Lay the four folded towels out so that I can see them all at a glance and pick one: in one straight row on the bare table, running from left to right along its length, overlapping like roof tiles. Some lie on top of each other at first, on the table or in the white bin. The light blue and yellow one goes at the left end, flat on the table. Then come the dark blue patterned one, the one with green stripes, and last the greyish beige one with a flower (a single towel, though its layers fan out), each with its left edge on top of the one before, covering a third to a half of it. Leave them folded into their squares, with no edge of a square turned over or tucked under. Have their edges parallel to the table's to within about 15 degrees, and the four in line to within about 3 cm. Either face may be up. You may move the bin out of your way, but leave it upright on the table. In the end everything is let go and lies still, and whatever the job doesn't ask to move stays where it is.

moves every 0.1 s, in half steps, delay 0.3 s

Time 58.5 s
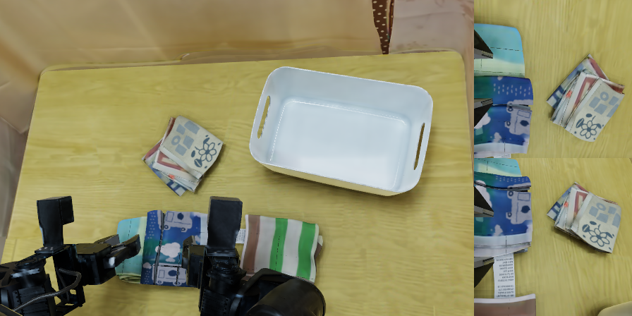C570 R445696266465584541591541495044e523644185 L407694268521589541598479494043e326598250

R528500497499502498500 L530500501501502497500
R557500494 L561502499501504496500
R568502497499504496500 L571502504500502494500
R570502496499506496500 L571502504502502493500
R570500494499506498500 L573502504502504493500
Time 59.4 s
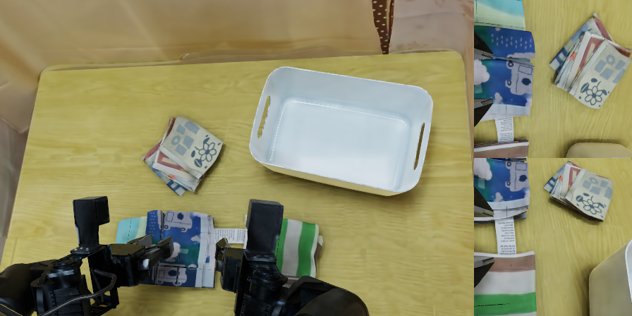C570 R462696264468585542592539491044e533639180 L425695267528587540596474491043e332612242

R567502493499506496500 L570502503502504493500e544552473
R567500493 L568504503501504496500
R565500494499504496500 L563502507501502496500
R541500497 L541500504
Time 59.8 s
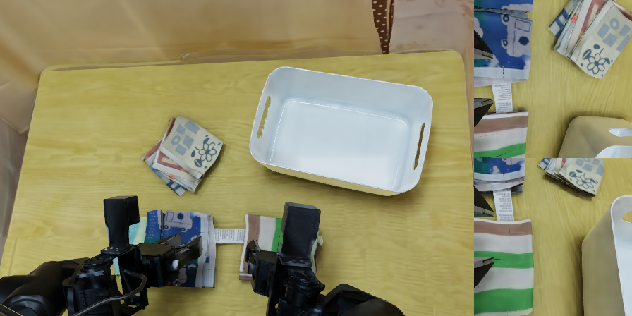C570 R475696263471586543592537488044e540634176 L439696267533586540594469488043e339623238

R531500498 L532502500501502497500
R530500496500502500500 L532504500
R535500497 L532502500501502497500
R524500496499502498500 L526500502
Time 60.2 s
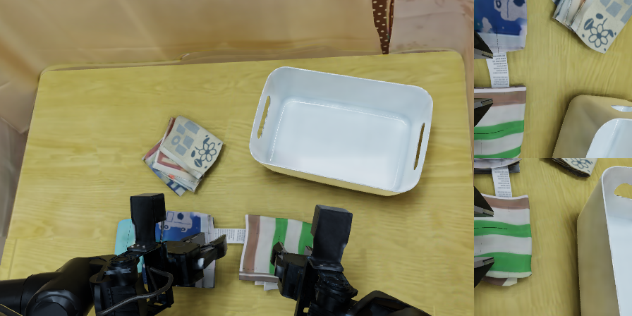C570 R485697262473586543592535486044e546629173 L450696268536584540593466486043e347630236

R521500500 L521502500
R516498499 L516502499499502498500
R515498500500502500500 L515502500
R513500500 L512502498
